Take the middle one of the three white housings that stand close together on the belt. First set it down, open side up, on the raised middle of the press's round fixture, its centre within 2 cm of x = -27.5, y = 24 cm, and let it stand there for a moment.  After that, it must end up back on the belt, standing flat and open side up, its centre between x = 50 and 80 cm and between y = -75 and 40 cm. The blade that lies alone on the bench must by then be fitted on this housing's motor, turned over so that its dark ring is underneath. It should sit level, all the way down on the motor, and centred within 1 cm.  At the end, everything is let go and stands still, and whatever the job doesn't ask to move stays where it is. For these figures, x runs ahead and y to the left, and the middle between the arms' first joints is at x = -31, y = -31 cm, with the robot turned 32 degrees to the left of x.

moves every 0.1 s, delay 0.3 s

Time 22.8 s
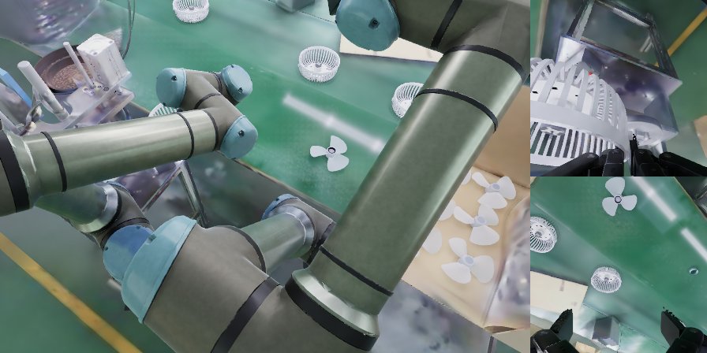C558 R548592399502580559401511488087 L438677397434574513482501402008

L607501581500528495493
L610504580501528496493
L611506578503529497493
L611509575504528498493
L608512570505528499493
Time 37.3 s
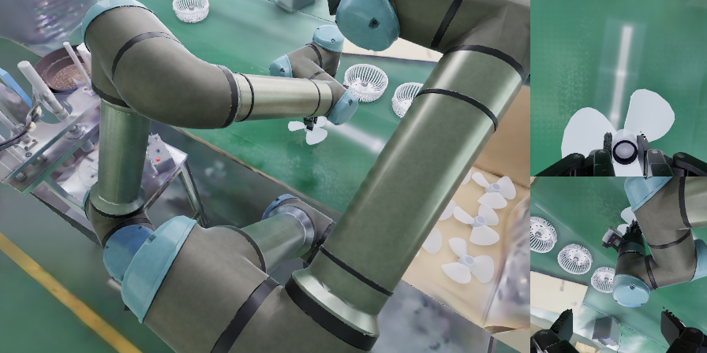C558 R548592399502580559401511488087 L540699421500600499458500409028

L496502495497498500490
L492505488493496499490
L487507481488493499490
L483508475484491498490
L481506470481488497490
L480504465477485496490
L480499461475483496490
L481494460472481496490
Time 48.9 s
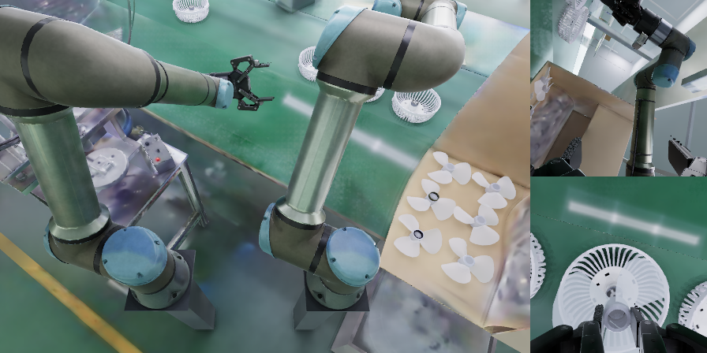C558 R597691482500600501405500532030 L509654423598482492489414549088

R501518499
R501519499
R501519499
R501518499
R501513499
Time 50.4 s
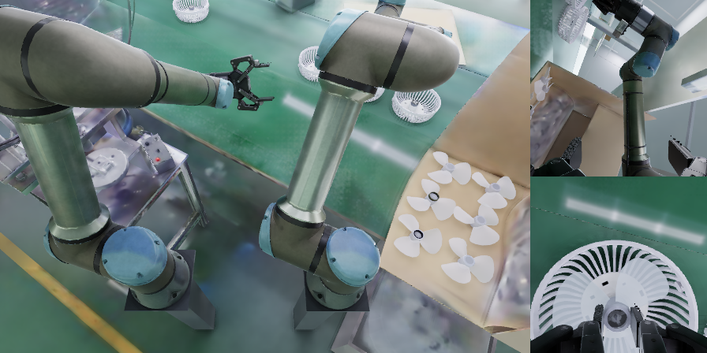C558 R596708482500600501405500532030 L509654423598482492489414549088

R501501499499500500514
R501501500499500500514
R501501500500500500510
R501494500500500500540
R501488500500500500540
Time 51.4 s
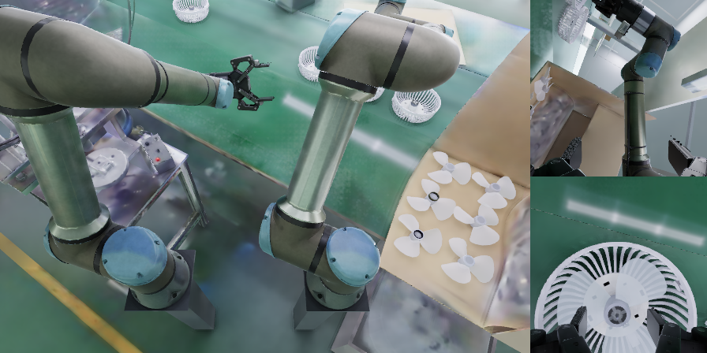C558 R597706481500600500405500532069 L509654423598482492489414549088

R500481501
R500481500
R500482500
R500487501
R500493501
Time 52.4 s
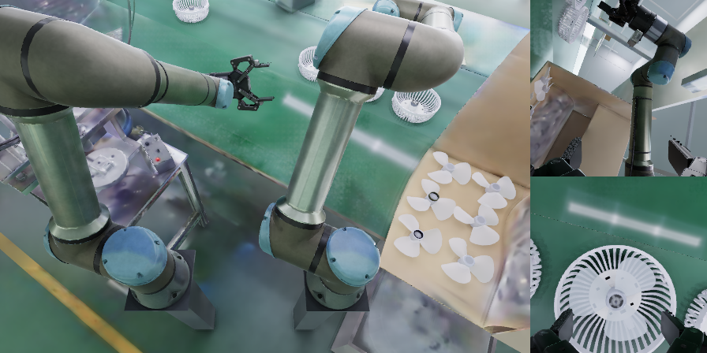C558 R597695481500600499405500532087 L509654423598482492489414549088

hold
hold
hold
hold
hold
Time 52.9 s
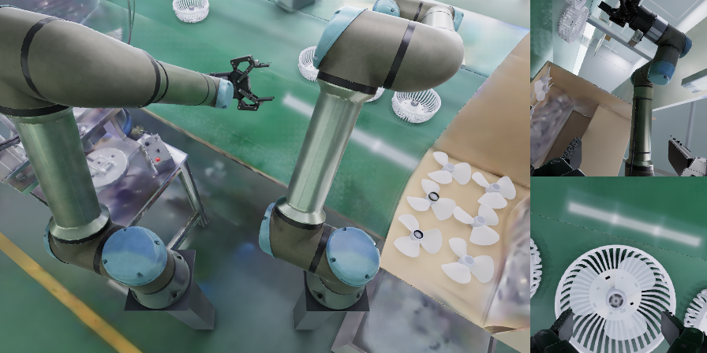C558 R597694482500600500405500532087 L509654423598482492489414549088

hold
hold
hold
hold
hold
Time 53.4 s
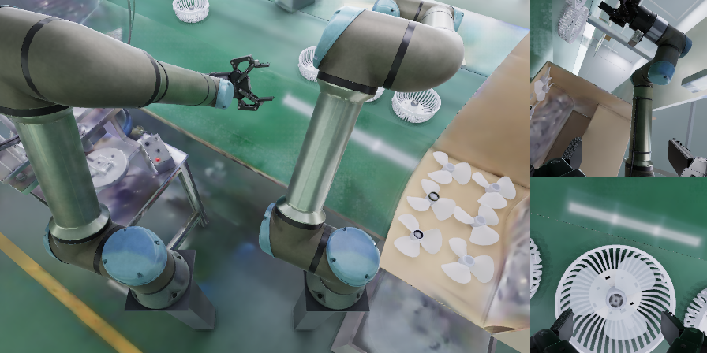C558 R597694482500600500405500532087 L509654423598482492489414549088

done
